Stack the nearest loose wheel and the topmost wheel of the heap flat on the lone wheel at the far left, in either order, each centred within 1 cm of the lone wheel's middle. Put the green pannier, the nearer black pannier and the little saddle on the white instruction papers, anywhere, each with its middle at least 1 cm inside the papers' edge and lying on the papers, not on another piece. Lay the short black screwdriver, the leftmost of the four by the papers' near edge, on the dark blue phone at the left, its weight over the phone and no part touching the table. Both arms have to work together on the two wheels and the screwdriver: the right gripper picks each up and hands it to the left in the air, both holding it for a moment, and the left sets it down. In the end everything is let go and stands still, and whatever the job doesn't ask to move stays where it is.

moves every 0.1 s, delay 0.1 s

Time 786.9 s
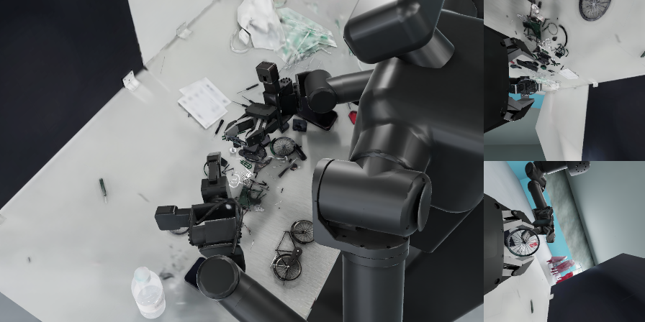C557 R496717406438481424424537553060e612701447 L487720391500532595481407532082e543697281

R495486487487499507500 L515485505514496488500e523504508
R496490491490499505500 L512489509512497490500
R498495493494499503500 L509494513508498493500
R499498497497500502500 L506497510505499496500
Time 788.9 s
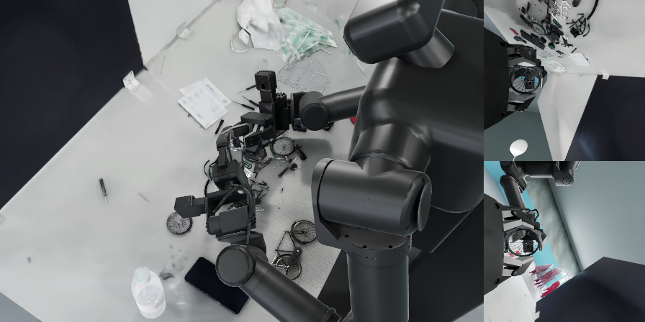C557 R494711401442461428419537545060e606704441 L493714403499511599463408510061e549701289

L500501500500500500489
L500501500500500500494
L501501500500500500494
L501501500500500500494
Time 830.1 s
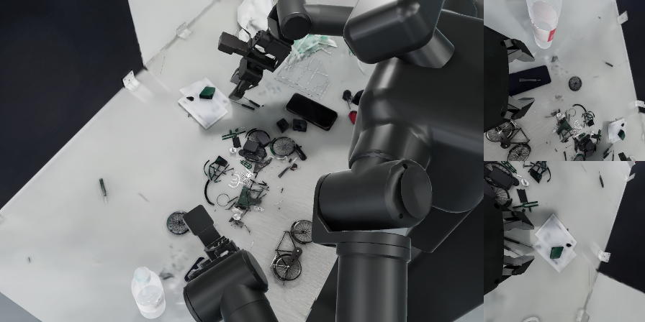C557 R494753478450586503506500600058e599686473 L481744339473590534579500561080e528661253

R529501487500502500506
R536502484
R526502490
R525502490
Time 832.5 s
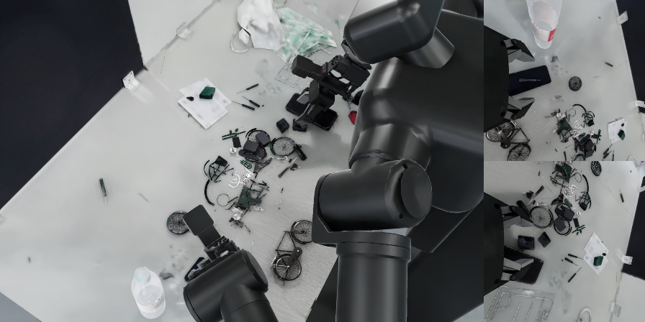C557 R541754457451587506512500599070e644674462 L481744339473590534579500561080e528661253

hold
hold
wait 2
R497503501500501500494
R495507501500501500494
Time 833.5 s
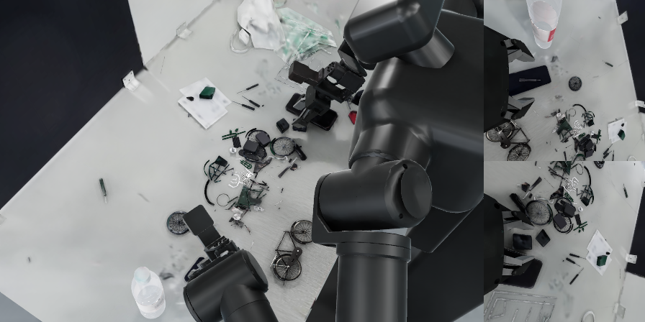C557 R539761458451587508514499599056e641677460 L481744339473590534579500561080e528661253

R499516500500500500493
R500512499
R500508499
R500506499
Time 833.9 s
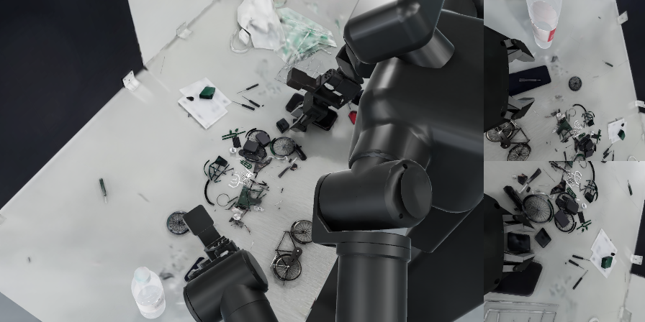C557 R539766458450586508514500599048e640680459 L481744339473590534579500561080e528661253

R500503499500500500494
R500501499499500500494
R500501500499500500489
R500501501500500500489
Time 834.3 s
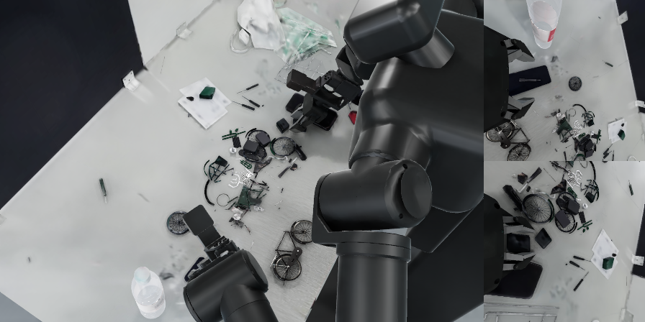C557 R539767458450586507514500599042e640680459 L481744339473590534579500561080e528661253

R500500501500500500489
R501501500500500499489
R501501500500500499489
R501501500500500500494
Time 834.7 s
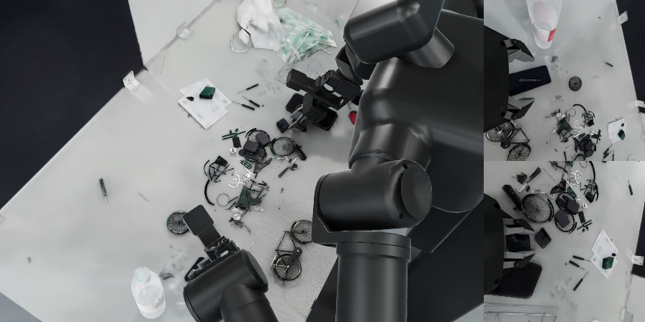C557 R538767458450586507514500599037e639680459 L481744339473590534579500561080e528661253

R501501500500500500494
R501496499500500499494
R501490499500500499504
R499479500
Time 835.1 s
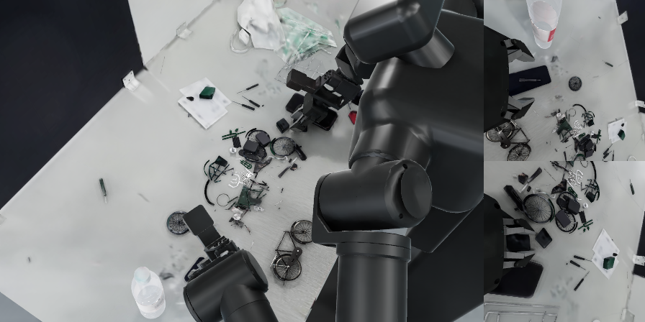C557 R539766458451587507514500599037e640680459 L481744339473590534579500561080e528661253

R499472501
R498476501
R498482501
R499491500
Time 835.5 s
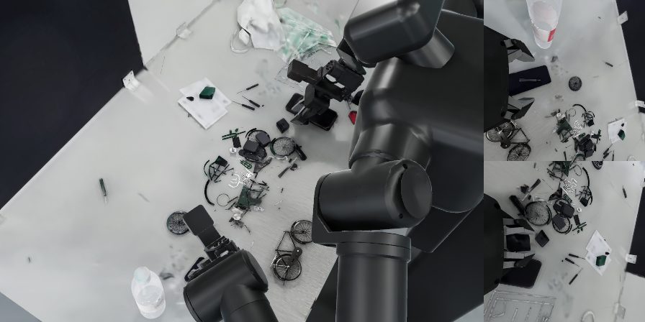C557 R539758458451587507514500599037e641677461 L481744339473590534579500561080e528661253

R499496500
hold
R499498500
R499498500
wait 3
R491499501
R483499503
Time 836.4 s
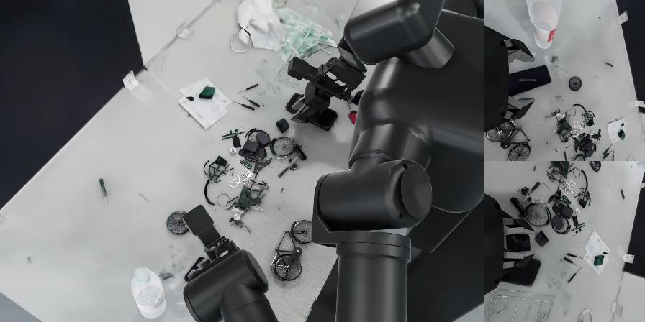C557 R538756458451587507514500599037e640678461 L481744339473590534579500561080e528661253

R471498505
R465498505
R464496505
R464496505
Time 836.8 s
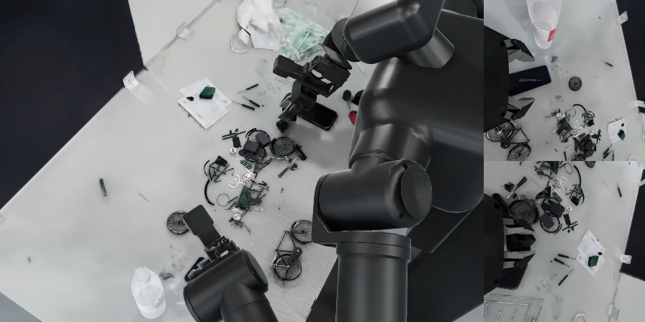C557 R528756460451587507514500599037e631684462 L481744339473590534579500561080e528661253

R462497506
R461497506
R474497504
R474497503
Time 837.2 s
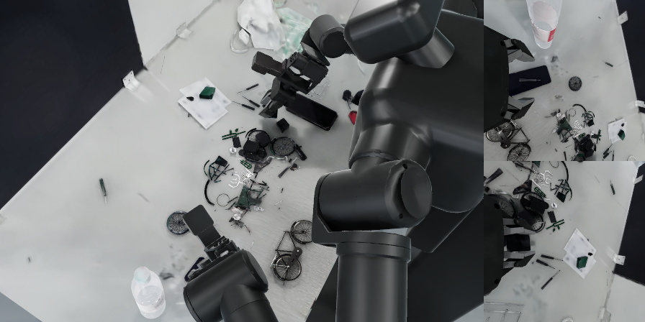C557 R515755462451587507514500599037e618691463 L481744339473590534579500561080e528661253

R469499504
R462496505
R475497504
R474497504
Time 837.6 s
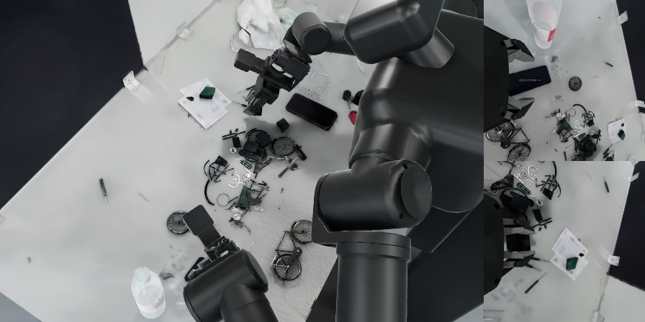C557 R503754464451587507515500599037e606694463 L481744339473590534579500561080e528661253

R469499505
R461496505
R475497503
R475498503
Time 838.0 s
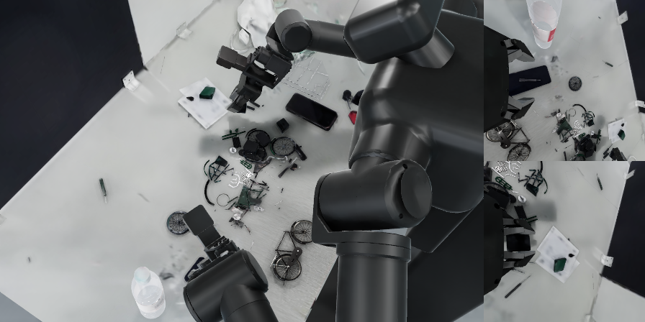C557 R491753466451587507515500599037e595694463 L481744339473590534579500561080e528661253

R470500505
R462497504
R476498503
R477504502e480493504
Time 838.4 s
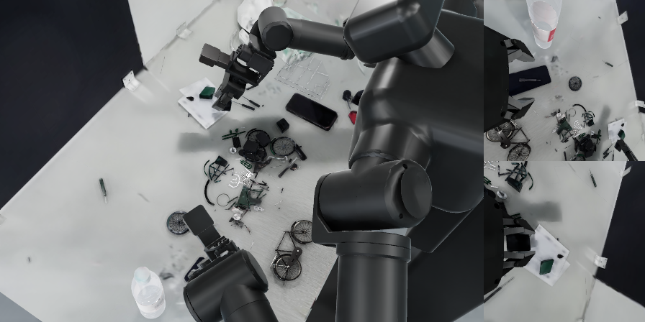C557 R480753467451587507514500599037e584693463 L481744339473590534579500561080e528661253

R472511504e474492502
R476508503
R482512502
R486520502
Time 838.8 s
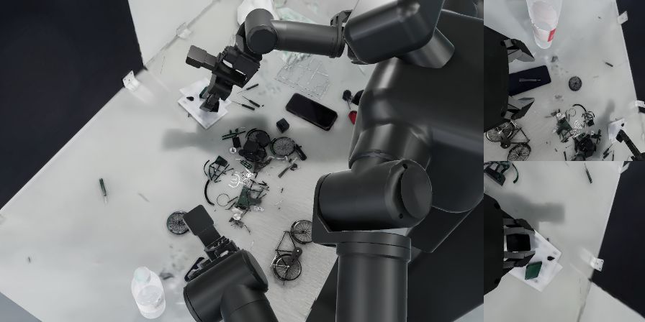C557 R471757469451587507514500599037e576691463 L481744339473590534579500561080e528661253

R492520500
R497515499
R499510500
R499507499
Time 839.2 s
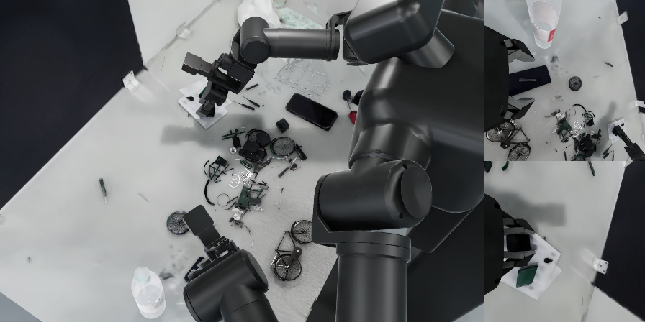C557 R469764469451587507515500599037e572691462 L481744339473590534579500561080e528661253

R498503499500500501515
R498500499500500501515
R500500499500500500511
hold
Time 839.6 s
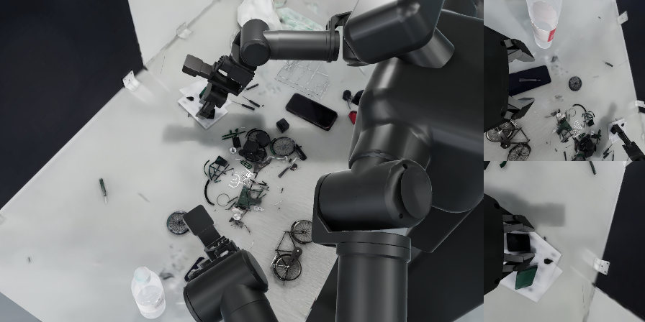C557 R468765469450586507515500599049e572691462 L481744339473590534579500561080e528661253

hold
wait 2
R500494499
R500488500
R499475501500500500520
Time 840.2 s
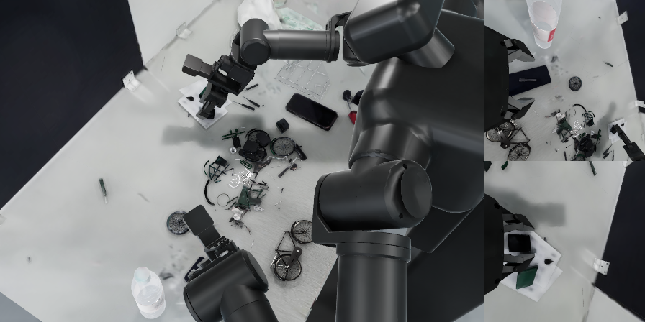C557 R469763469451587507515500599051e572691462 L481744339473590534579500561080e528661253

R499466502500500500520
R496460502500500501522
R497461503500500501512
R498470502500500501507
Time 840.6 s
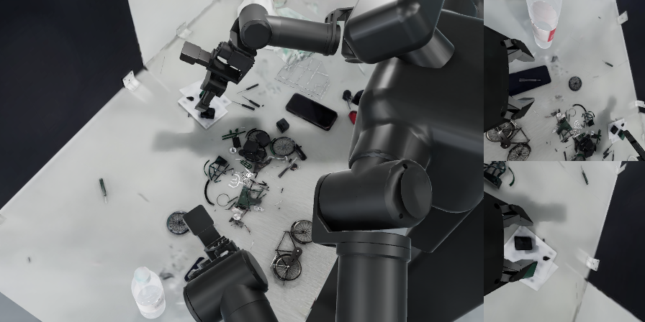C557 R469751469452587507514500599075e572690464 L481744339473590534579500561080e528661253

R498479502
R499490500
R498495500
hold
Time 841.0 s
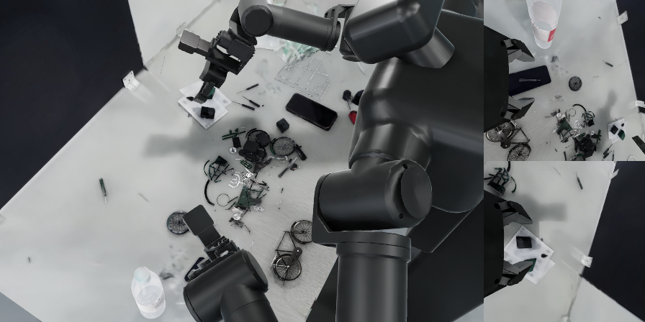C557 R469744469451587507514500599079e572689464 L481744339473590534579500561080e528661253

hold
hold
hold
hold
